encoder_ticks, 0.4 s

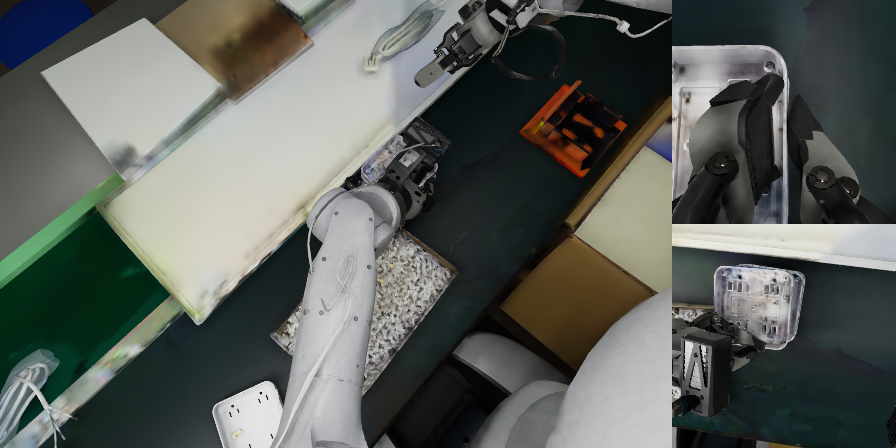R joints -15 -22 32 -120 -12 44 78, 439 -256 306, 46 11 -88, 10 -99 -7, 120. L joints 42 -89 -25 -65 58 -35 -26, 369 -205 97, 0 -82 -58, -100 -1 3, 2. Camera 254 143 767, 24 -25 -94, -72 -69 0
1879,1792,2416,683,1914,2549,2935,120,2524,1038,1767,1312,2709,1649,1751,2

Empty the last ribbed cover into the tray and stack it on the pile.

1879,1792,2416,683,1914,2549,2935,121,2507,1008,1786,1369,2736,1633,1775,0
